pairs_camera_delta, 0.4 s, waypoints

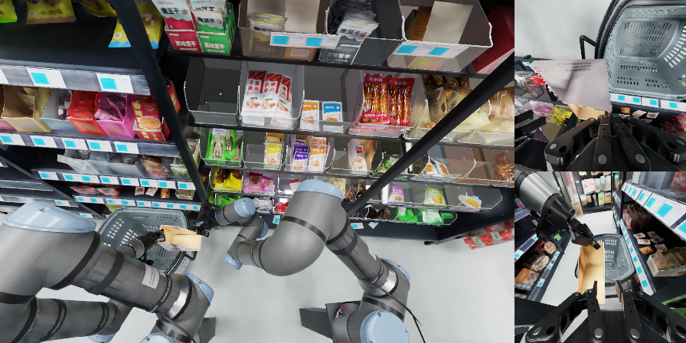R -280 248 978, -78 36 51, 4 -79 62, 40. L -442 278 984, 14 -10 99, -99 5 14, 1. Camera 1629, 4 -52 -85

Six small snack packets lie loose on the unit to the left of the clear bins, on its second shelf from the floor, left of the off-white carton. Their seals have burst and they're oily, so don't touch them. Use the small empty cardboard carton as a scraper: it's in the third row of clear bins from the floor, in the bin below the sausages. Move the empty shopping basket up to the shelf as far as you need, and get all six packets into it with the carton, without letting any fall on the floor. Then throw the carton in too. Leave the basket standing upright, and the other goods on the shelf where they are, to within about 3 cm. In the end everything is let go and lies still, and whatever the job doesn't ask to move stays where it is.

R: position x=+0 y=+0 z=+0 rotation rx=+0.0 ry=+0.0 rz=-0.1 grip=+1 | L: position x=-50 y=-28 z=+6 rotation rx=+5.3 ry=-4.3 rz=-2.1 grip=-1
